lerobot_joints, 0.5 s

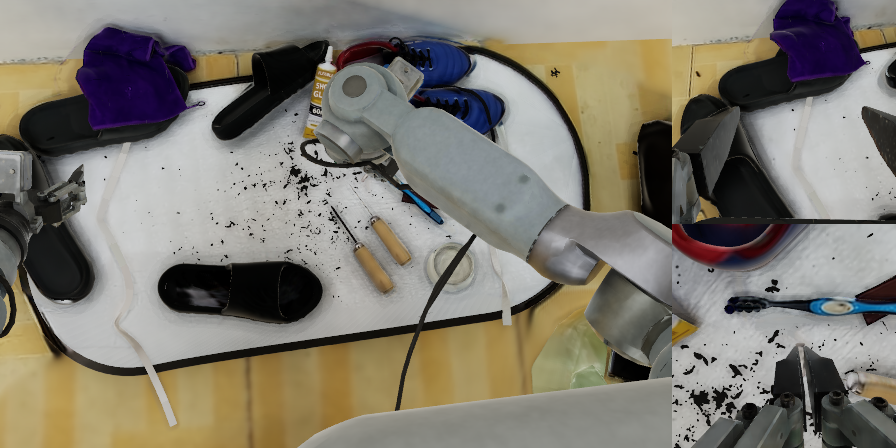R joints -29 83 -27 58 116 -2 74, 467 -49 51, 6 -6 -100, -71 -70 0, 4. L joints 24 -13 57 -103 -81 -1 -19, 468 355 219, 70 -12 -71, -17 -98 -1, 77. Camera 104 45 1203, 24 -3 -97, -12 -99 0
{"right_j1.pos": -29.1, "right_j2.pos": 82.6, "right_j3.pos": -26.6, "right_j4.pos": 57.8, "right_j5.pos": 115.5, "right_j6.pos": -2.5, "right_j7.pos": 73.6, "right_grip.pos": 4, "left_j1.pos": 23.9, "left_j2.pos": -12.6, "left_j3.pos": 57.4, "left_j4.pos": -102.9, "left_j5.pos": -80.8, "left_j6.pos": -1.0, "left_j7.pos": -19.5, "left_grip.pos": 76}

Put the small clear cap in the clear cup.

{"right_j1.pos": -30.4, "right_j2.pos": 79.4, "right_j3.pos": -28.4, "right_j4.pos": 63.1, "right_j5.pos": 115.3, "right_j6.pos": -2.8, "right_j7.pos": 74.3, "right_grip.pos": 0, "left_j1.pos": 23.9, "left_j2.pos": -12.6, "left_j3.pos": 57.4, "left_j4.pos": -102.9, "left_j5.pos": -80.8, "left_j6.pos": -1.0, "left_j7.pos": -19.5, "left_grip.pos": 77}
